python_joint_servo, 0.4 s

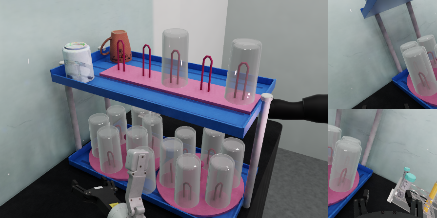R joints 11 34 -25 -82 16 -6 -1, 601 -242 125, 96 26 -6, 27 -89 36, 72. L joints -12 36 27 -80 -15 -8 2, 609 205 107, 94 -35 -6, -34 -85 -40, 72. Camera 165 589 631, 44 -75 -49, -86 -50 0
right.servo_j([0.195, 0.592, -0.435, -1.433, 0.275, -0.113, -0.023])
right.gripper.move(0.072)
left.servo_j([-0.202, 0.626, 0.466, -1.394, -0.267, -0.136, 0.028])
left.gripper.move(0.072)

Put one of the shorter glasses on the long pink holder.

right.servo_j([0.195, 0.597, -0.428, -1.424, 0.359, -0.149, 0.075])
left.servo_j([-0.194, 0.658, 0.442, -1.379, -0.407, -0.201, -0.146])
